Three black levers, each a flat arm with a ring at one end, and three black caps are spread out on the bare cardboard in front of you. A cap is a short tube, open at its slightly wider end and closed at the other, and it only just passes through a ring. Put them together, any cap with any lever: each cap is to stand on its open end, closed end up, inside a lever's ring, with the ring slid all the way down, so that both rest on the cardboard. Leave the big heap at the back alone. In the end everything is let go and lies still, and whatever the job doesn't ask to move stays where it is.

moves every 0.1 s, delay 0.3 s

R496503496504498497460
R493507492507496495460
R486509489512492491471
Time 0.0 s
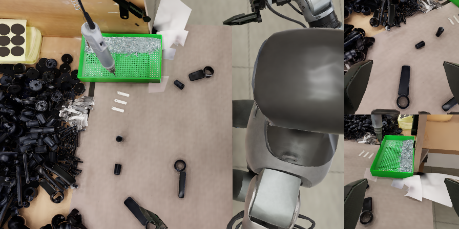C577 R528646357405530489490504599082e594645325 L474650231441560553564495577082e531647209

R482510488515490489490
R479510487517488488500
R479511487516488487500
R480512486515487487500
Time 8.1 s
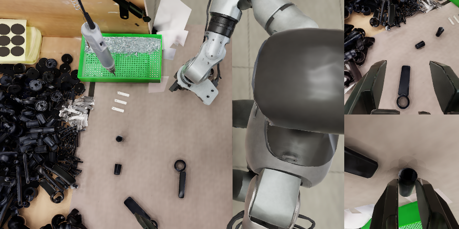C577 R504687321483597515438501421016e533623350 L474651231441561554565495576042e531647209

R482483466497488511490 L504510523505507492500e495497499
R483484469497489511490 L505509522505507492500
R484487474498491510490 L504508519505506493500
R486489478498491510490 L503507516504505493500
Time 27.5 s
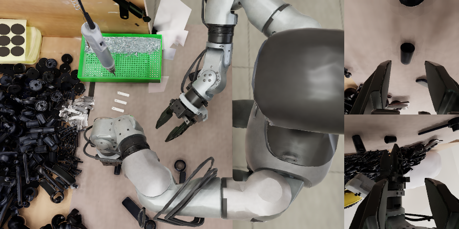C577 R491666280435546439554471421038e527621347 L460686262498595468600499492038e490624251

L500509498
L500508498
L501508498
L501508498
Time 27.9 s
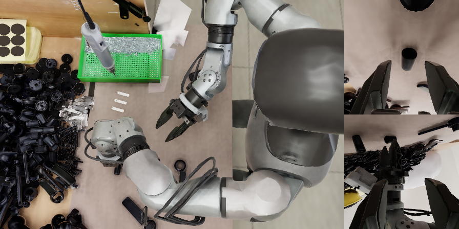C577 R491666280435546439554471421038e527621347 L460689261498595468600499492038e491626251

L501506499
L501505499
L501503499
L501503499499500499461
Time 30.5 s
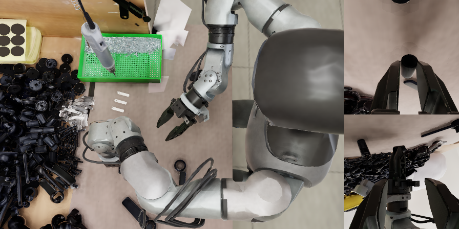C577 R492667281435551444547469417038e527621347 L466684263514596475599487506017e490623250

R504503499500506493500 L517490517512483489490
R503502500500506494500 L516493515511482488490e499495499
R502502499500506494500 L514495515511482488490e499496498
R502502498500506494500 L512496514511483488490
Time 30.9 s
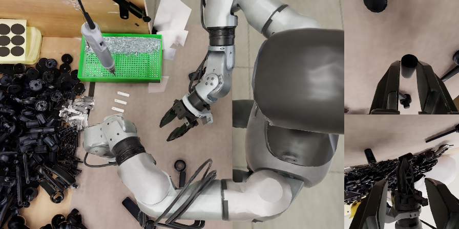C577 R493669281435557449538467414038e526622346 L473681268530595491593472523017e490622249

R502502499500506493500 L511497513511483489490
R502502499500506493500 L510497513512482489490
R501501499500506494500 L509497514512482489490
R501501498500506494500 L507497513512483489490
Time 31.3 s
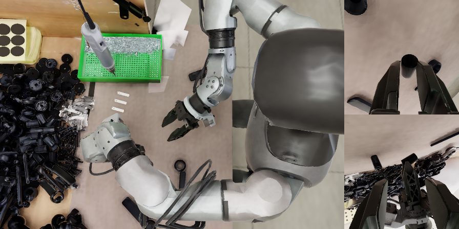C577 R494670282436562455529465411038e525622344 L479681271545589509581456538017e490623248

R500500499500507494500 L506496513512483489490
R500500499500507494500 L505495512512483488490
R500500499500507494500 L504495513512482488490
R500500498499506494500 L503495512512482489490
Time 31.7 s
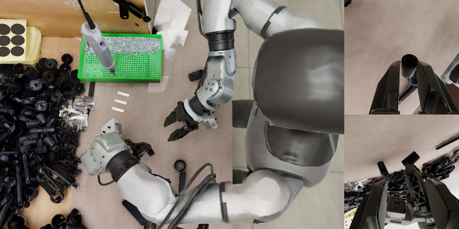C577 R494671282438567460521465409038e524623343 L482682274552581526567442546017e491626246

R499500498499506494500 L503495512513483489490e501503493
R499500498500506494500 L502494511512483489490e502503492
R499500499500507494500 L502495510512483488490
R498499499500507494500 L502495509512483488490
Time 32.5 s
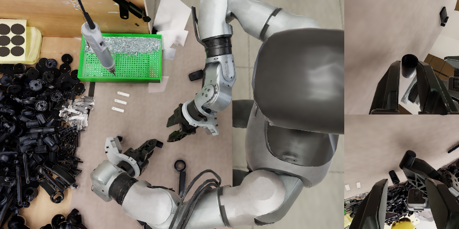C577 R495672282444578471499464407038e521623340 L487682279553552567521415548017e493633240

R498499499 L496492507506495498490
R498498499 L496494505503499500490
R498498498 L498495504
R498498498 L498496502
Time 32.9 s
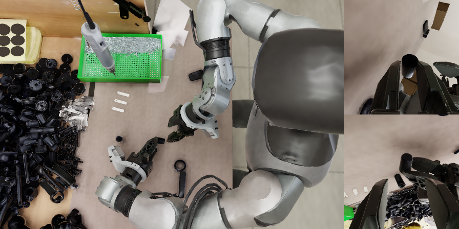C577 R495673282447581474492465407038e520624338 L488682280546540579505410543017e495636237

R498498498 L498496502
R499499499 L498496502
L499497501
L499498501
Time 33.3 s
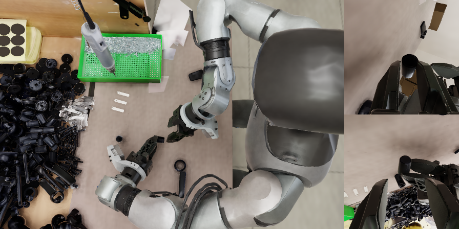C577 R495672282447581474492465407038e520624338 L488681281546540579505410542017e495636237

L499498501
hold
hold
hold
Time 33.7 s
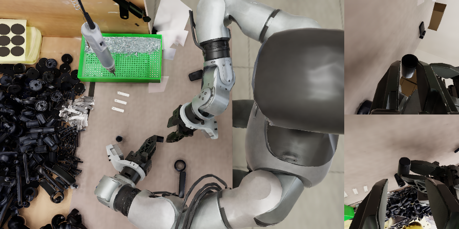C577 R495672282447581474492465407038e520624338 L487680281546539580505409541017e495636237

R495506498497501498500
R492511497496502496500
R492515496496503494500
R495511497497503495500
R496509498499502497500
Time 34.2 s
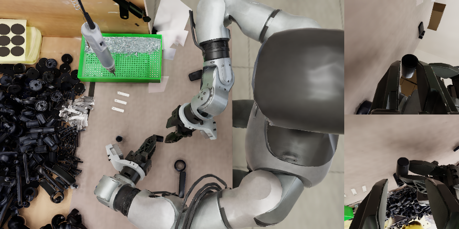C577 R493673281447580473490462408038e520624338 L487680281546539580505409541017e495636237

R497509499
R498509498
R498509499
R499509499
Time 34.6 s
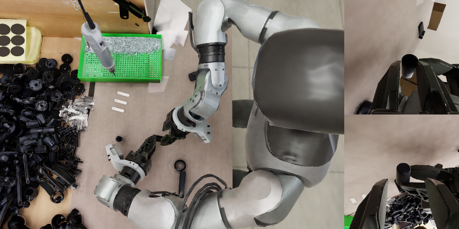C577 R491676280449581472487460409038e520626337 L487680281546539580505409541017e495636237

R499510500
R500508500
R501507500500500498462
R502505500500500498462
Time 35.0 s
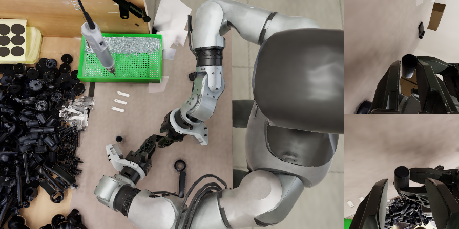C577 R489678279448581472487460409038e520627336 L487680281546539580505409541017e495636237

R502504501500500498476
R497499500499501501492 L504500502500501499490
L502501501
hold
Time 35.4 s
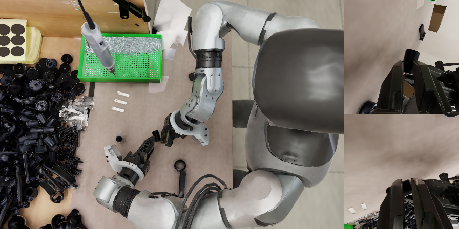C577 R490681279450582472486461409000e520628335 L487680281545539580506409542000e495636237

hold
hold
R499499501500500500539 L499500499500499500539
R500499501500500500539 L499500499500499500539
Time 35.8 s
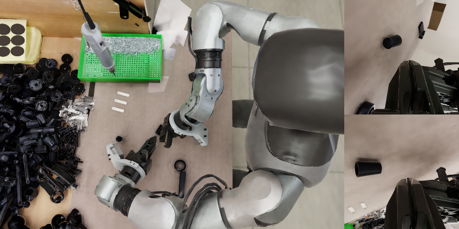C577 R490680279450582472486461409000e520628335 L487680281546539580506409541000e495636237

R506489504500500500529 L494495490500500500528
R513479507500499499509 L489491481500500500509
R512481509495504496500 L492494480
R510489506490508493500 L497498485
R507497509488512489500 L502498492
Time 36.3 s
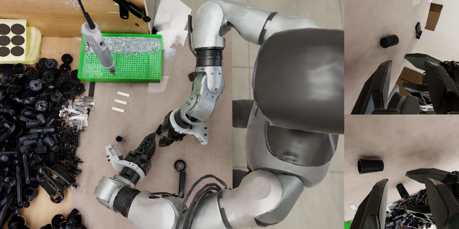C577 R491677281450582473486461409038e521627337 L486678279546537581505408540038e495635237

R505497510487513488500 L504499494
R504498511487513487500 L504499495
R505499509487513487500 L503497497
R504501508487513487500 L504498497
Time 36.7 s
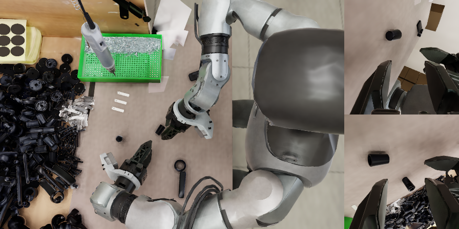C577 R493674285453583469472453417038e524625343 L485678275545539580506409542038e494633235

R504501507487514487500 L504498497
R502502506488514487500 L504498498
R501503505488515487500 L504498498
R499504505489515487500 L504498498e500493495
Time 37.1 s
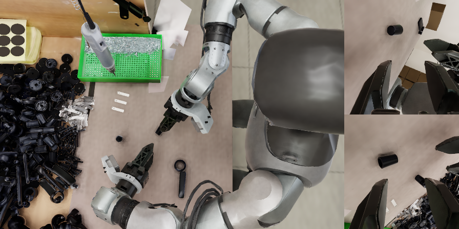C577 R493674288460584464451447431038e529626347 L486677273545540580506409542038e495633232

R499505505489516486500 L503498499e499493496
R499505503490516486500 L503499499
R499506502490516486500 L504501498
R499505500490516487500e505514497 L503500498
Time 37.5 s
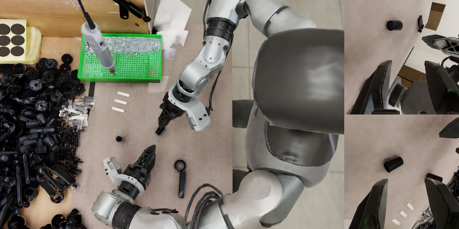C577 R493675290465584459433447448038e532628348 L487676273545539580505409542038e496632230

R499505500490516487500e505515496 L503500498
R498504500491517487500 L503499499
R498504500491517487500 L502499499
R500505499491517486500 L502499499
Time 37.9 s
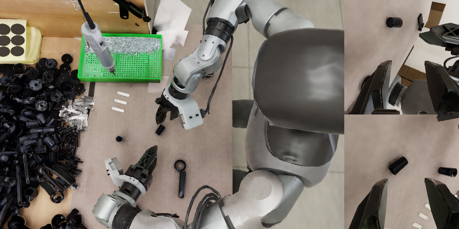C577 R493677291470585456417454469038e533631348 L488676272546539580505409542038e496631228

R500505499492517486500 L501499499
R500504499492517487500 L501499499
R501505499493518487500 L501499500
R501505500493518487500 L501499499
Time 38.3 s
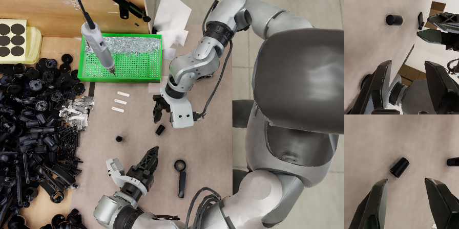C577 R491679291473584454407465491038e534636346 L489676271546539580505409542038e496631227

R501504499493518488500 L501499499
R501504500494519488500
R501503499494519488500 L501499499
R501503500495520489500 L501499499
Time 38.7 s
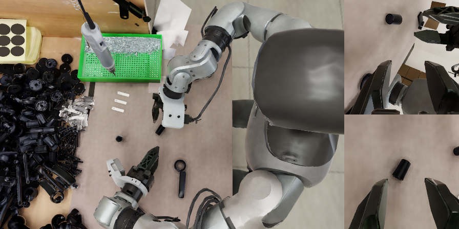C577 R491680291474584453403477511038e534639343 L489676271546539580506409541038e496630227

R502503501495520489500
R502503501495520490500 L501500500
R503503500495519490500 L501500499e499495500
R503502500497512493500 Le498494500
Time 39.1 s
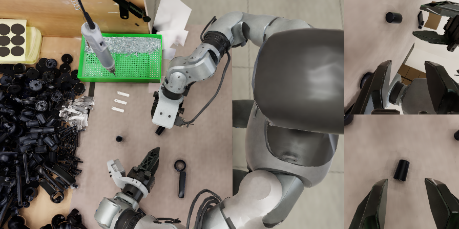C577 R490681291473585454408492538038e533643339 L490676271546539580506409541038e497630226

R503501500499506496500
R503501499 L501501500
R503501497 L500500500
R504501496
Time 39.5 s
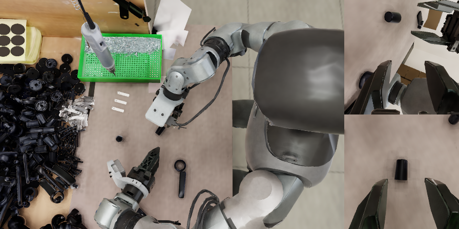C577 R490682292472585456416500554038e534646336 L490675271546539580505409541038e496629226

R503501496
R503501497
R502500497
R502500498
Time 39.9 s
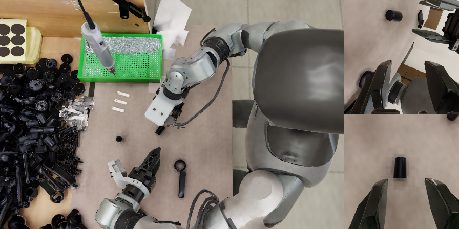C577 R490682292472585456416500554038e534646336 L490676271546539580505409542038e496629226

hold
hold
hold
hold
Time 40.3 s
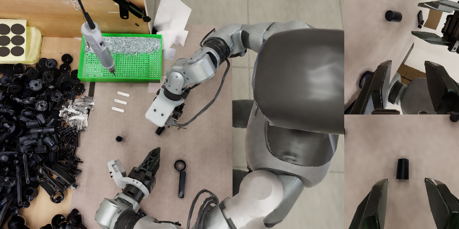C577 R491681291473585455416501554038e534646336 L490675271546539580505409542038e496629226

R500509498
R500515496
R498517496500501501500
R496512498
R496510499
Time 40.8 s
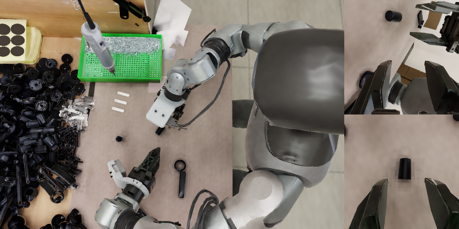C577 R492684290474585455415503553038e534647335 L490675271546539580505409542038e496629226

R496509499
R496508498
R496507499
R497507499
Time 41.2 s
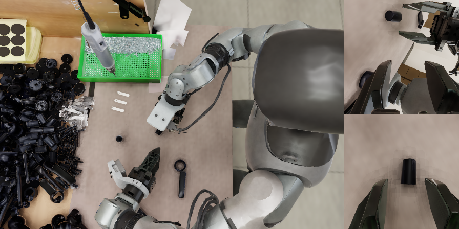C577 R491688289473585455416502554038e536648334 L490675271546539580505409542038e496629226

R497507499
R497506499
R497504500
R498502501
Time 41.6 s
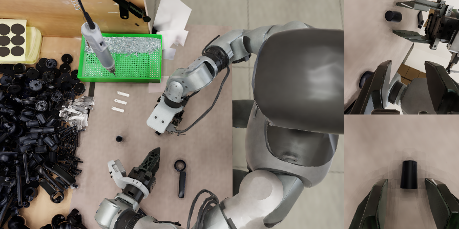C577 R491691289473585455416502554038e536649333 L490675271546539580505409542038e496629226

R500502501501501500462
R500502501501501500462
R501502501501500499476
R501502501501500499485
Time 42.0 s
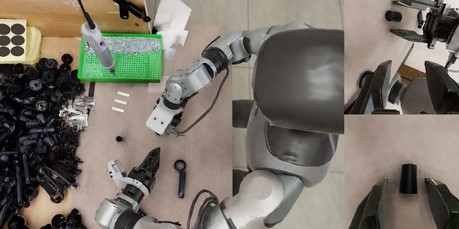C577 R490691288472585455416501554024e536649333 L490675271546539580505409542038e496629226

R501502501501500499485
R501502501501501500485
R501502501
R501501501
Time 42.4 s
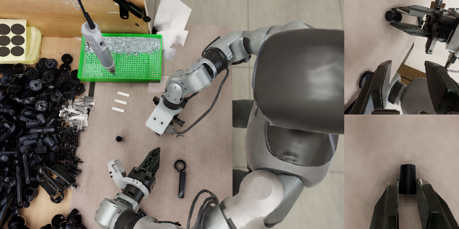C577 R490691288472585455416501554015e536649333 L490675271546539580505409542038e496629226

R501502501
R501502501
R501502501
R501502501
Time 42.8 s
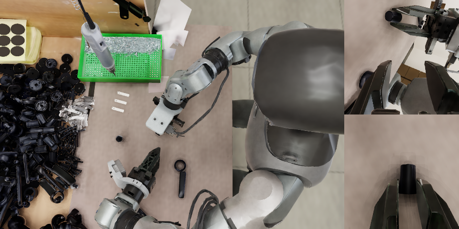C577 R490691288471585455416500554015e536649333 L490675271546539580505409542038e496629226

R501501501
R501501501
R501492501
R501483501
R497478499496501505490 L498500498502499506500
R490475497492503512490 L495499497505497512500
R488477496489504516490 L493497497508496517500
R485476495488504519490 L492495500509496519500
R483478496487504520490 L492494502509495520500
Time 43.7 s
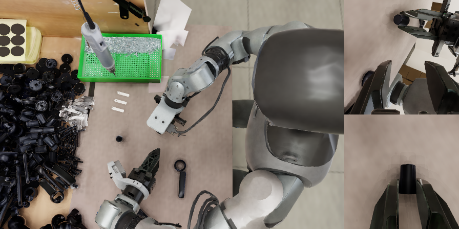C577 R491687288469583454417500556015e538650333 L489676269542541581510409541038e498628223

R483479495487504520490 L492493505508495520500
R483480494487504520490 L492492509508495520500
R484481494487504520490 L491491512508495520500e517503485
R485483493486503520490 L492491513508494520500e518505486
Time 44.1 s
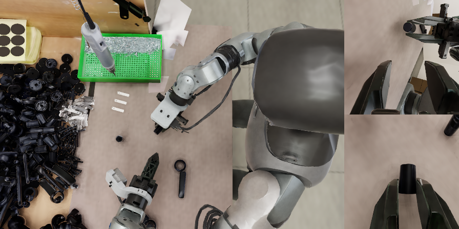C577 R488683287453569446421495562015e546653334 L487675268527542586528411535038e503627215

R486484493485503519490 L491490512507493521500
R489486494489502514490 L490488509505496517500
R490487495489502513490 L492490509505495515500
R492488495488502512490 L494494508504494515500
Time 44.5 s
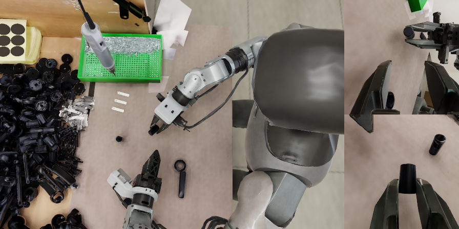C577 R484681285438550440426490567015e553656332 L485674271512540591545416532038e509627210

R493489495489502511490 L496495506504495513500
R493488496488503511490 L495494507504495515500
R493488495485503513490 L495495505503493517500e513506493
R494488496482504513490 L496495505502492520500e516507492
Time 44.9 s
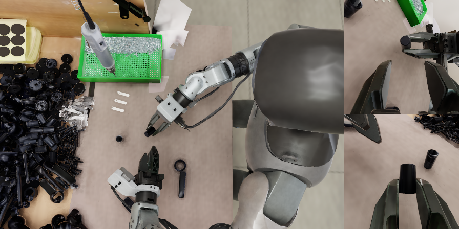C577 R482679284431535437430490571015e557658330 L483673273500537593556423531038e513626207

R494488497480505513490 L493492506502492522500
R496490498486503509490 L493490506502496516500
R498492500492502505490 L496493504502499508500
R499492500497500503490 L499497502501500503500
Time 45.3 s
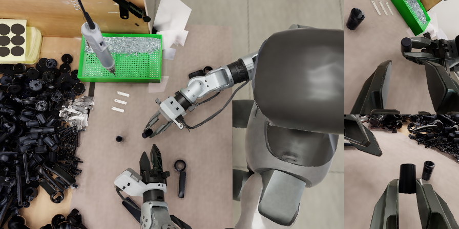C577 R480678282425515436434494575015e558659326 L482672274484534593566434536038e516628205

R499492500498500502490
R499492500498500502490
R499492499498500502490
R499494500
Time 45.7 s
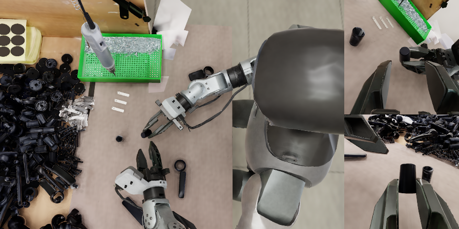C577 R480678282424510436436496576015e558659324 L481671275480531593570438536038e517628205

R499496500
R500497500
hold
hold
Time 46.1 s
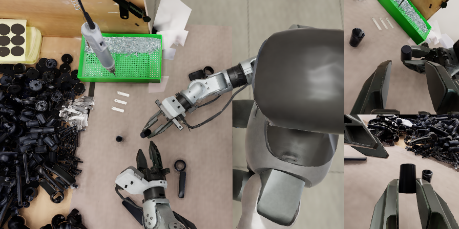C577 R480676282423508436436496577015e558659324 L481671275480531593570439536038e518628205

hold
hold
L499503507500498499500
L498505513499497499500
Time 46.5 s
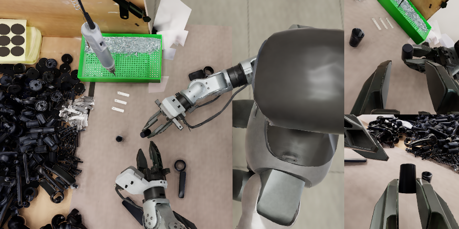C577 R480676282423507436436496577015e558659325 L481671275480531593570439536038e517629205

L498505515499497499500
L500505509
L500505507
L500504507
L499505507
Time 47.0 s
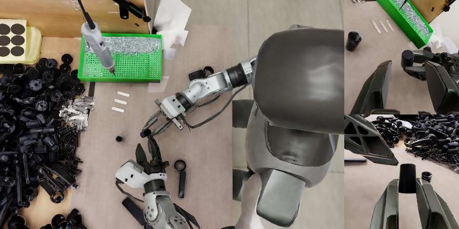C577 R480675282423507436436496577015e558659325 L480672279476531592569438538038e517632206

L499505505
L499505505
L499504505
L499504505
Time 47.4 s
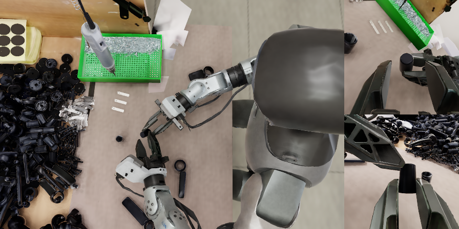C577 R480675282423507436436496577015e558659325 L480673282477531592569438538038e516634207

L499504503
L500503501
L500502500
L501501500499500500462
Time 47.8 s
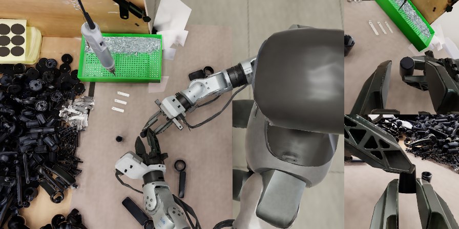C577 R480675282423507436436496577015e558659325 L479673284477531592569438538038e515635208

L501501500499500500462
L501501501499501500476
L502500501500501500485
L502501500500501500485
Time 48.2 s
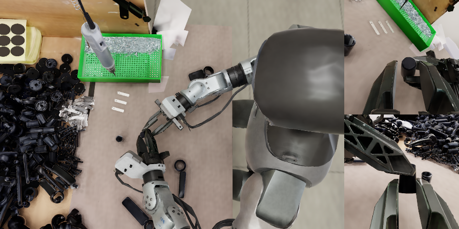C577 R480675282423507436436496577015e558659325 L479674284476532592568439540016e515636209

L502501500500501499485
hold
hold
hold
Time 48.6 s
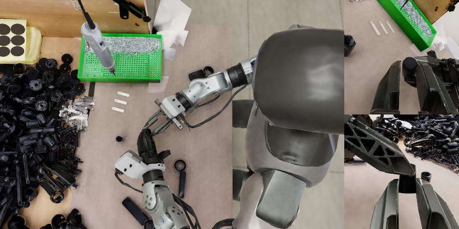C577 R480676282423507436436496577015e559659325 L479674284476532592569439539016e515635209

hold
R500501500500500500524
R500501500500500500524 L501500500
R508499508500500500519 L498496495
R518497515 L494491491
R513496515 L499490483497503503490
R501495510500500500500 L504491478494509504490
R491498506501500499500 L508494473491514505490
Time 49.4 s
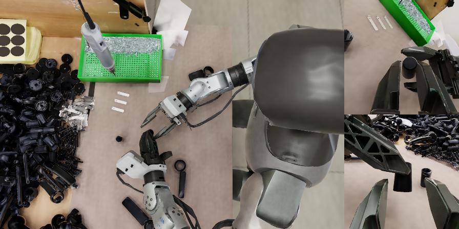C577 R483677285424509436436496576038e560659326 L480674282479534592569438539015e515633208

R488501506502500497500 L509496471490516506490
R486502506502500496500 L509497472490517507490
R486503505503500496500 L509498473490517507490
R486503503503500496500 L510501477490517508490
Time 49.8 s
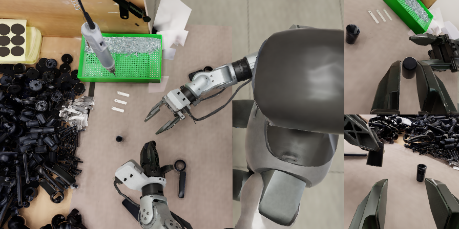C577 R482676287424510436435495576038e561658328 L484672273491541591576444533015e516625205

R485503501503500496500 L509503480490517508490
R485503500502500495500 L510505485490517508490
R485502499502500495500 L510506487490517508490
R487502499502500495500 L510507489490517508490
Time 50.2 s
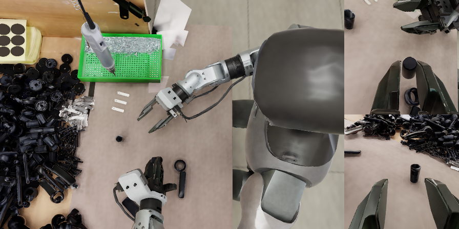C577 R477677288425516435434495575038e556658329 L488671265508551586586454520015e516619204

R487501498502500495500 L510507491491517509490
R488501498502500496500 L509508493491517509490
R489501498502500496500 L509508495491517509490
R490501498502500495500 L508508496492517510490
